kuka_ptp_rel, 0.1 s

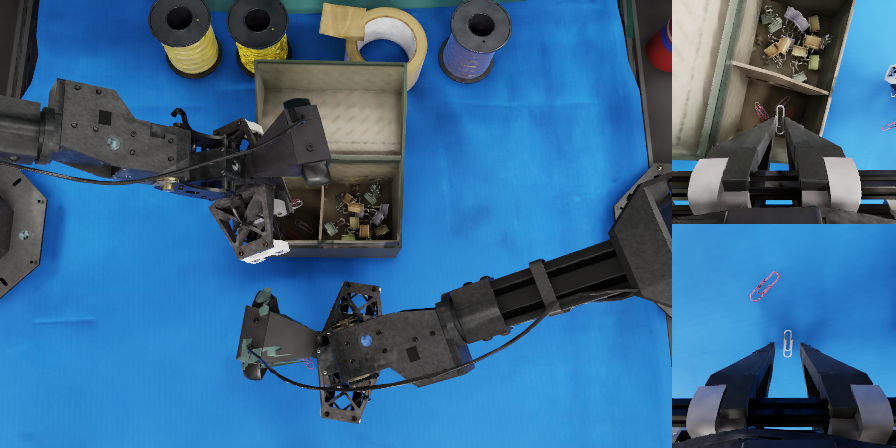R joints 19 33 -5 0 63 27, -146 -23 18, 1 -2 -100, 99 -16 2, 19. L joints 3 3 31 1 29 -13, 22 57 95, 3 -44 -90, -97 -24 9, 7. Camera -159 11 781, 23 -2 -97, 1 -100 2

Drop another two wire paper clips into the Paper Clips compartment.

R: PTP_REL {A1 0.01, A2 0.03, A3 0.01, A4 0.00, A5 -0.06, A6 0.01}
R: GRIP(20.3)
L: GRIP(0.0)
